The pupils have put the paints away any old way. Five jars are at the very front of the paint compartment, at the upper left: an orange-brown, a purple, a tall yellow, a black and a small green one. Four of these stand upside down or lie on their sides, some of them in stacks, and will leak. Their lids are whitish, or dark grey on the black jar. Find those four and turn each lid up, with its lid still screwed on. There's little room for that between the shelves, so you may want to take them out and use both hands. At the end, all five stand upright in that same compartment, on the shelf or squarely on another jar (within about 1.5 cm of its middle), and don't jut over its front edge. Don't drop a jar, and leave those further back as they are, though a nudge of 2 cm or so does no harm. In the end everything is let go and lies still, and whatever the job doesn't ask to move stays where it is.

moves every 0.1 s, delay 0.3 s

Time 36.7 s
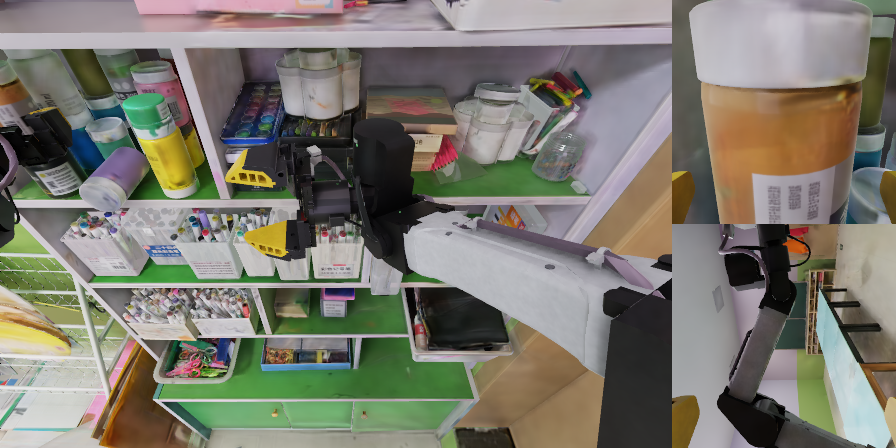C544 R468566323400501492501600498094 L371554370476486596597499525094

L507487460
L507493465
L511493465499503500500
L517494462496504499500
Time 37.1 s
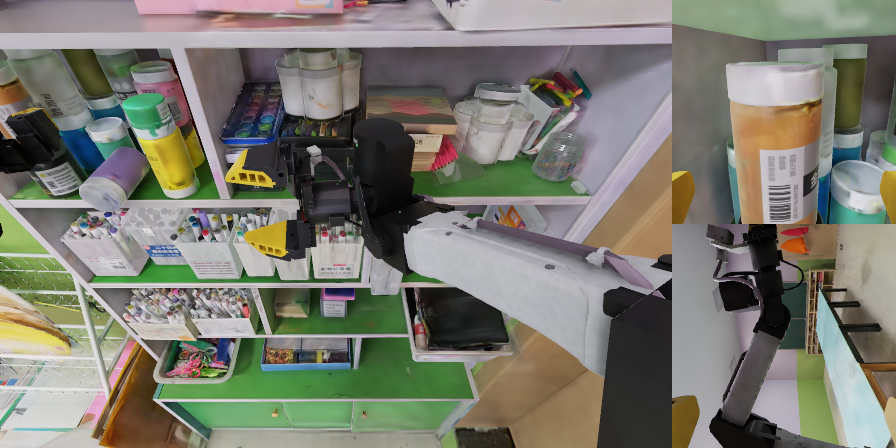C544 R468566323400501492501600498094 L375549358475484596597500525094

L515495470496504499500
L517498478492506499500
L520508485485508497500
L523514486481510497500
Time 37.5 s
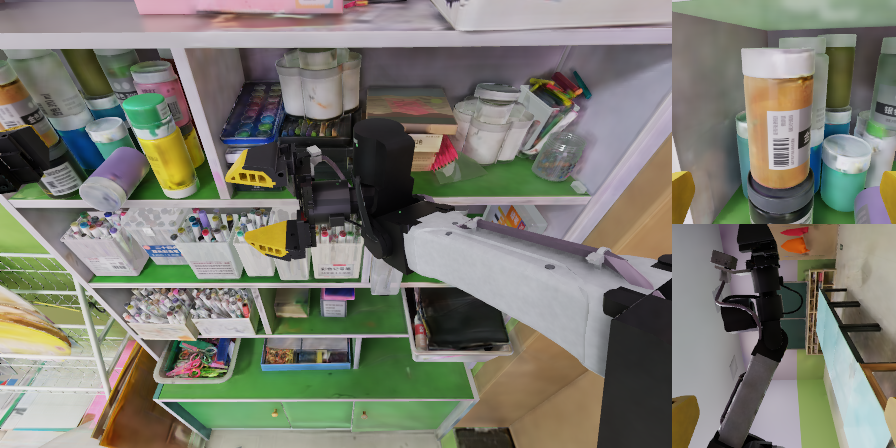C544 R468566323400501492501600498094 L379550346476489596597499524094

L525505485483510499500
L526494486485511502500
L526486488487511503500
L527483489488512504500
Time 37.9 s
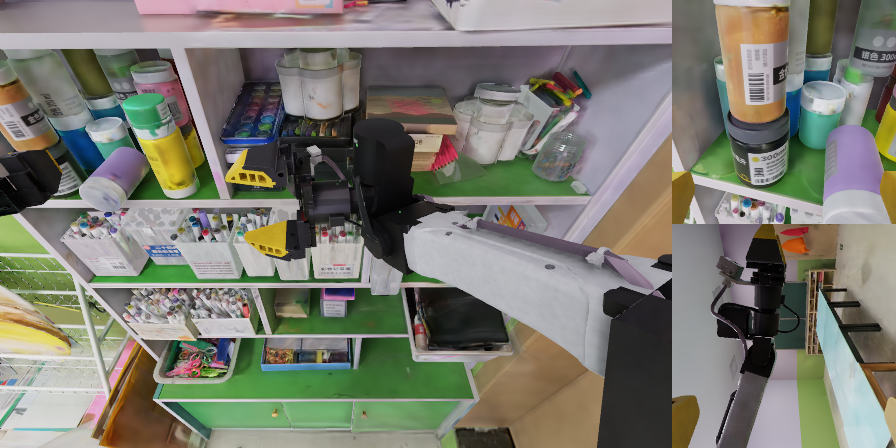C544 R468566323400501492501600498094 L385560342482514597598495519094

L528486490487512504500
L526489498489512505500
L521489504493510505500
L514493509495508505500
